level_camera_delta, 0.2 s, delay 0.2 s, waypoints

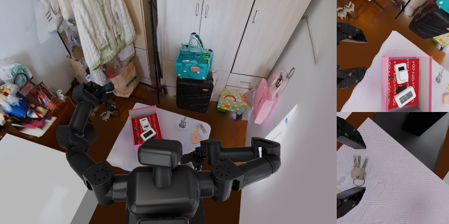R 137 1285 392, -25 96 -10, -35 1 94, 58. L -352 1134 759, 41 90 10, 22 0 -97, 25. Camera 1304, 0 84 54, 100 -1 0

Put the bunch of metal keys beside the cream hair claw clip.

R500512499500500501459 L500500500500500501501
